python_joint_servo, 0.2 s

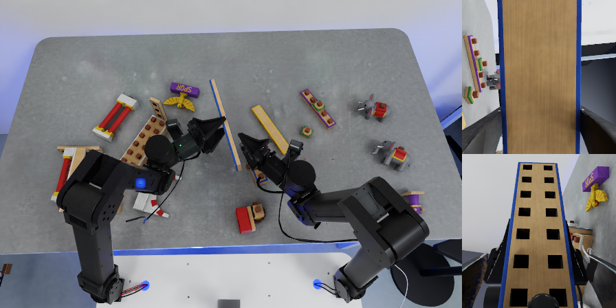R joints 32 101 28 77 -14 81, 350 -40 153, 70 72 4, 13 -7 -99, 80. L joints -23 119 47 82 36 -91, 400 11 152, 49 -86 12, -11 8 99, 63. Camera 5 -8 847, 41 0 -91, -1 -100 0
right.servo_j([0.567, 1.767, 0.489, 1.341, -0.250, 1.412])
right.gripper.move(0.080)
left.servo_j([-0.394, 2.072, 0.819, 1.425, 0.623, -1.592])
left.gripper.move(0.063)

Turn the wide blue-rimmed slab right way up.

right.servo_j([0.582, 1.807, 0.554, 1.308, -0.222, 1.413])
right.gripper.move(0.079)
left.servo_j([-0.393, 2.071, 0.819, 1.425, 0.623, -1.591])
left.gripper.move(0.022)
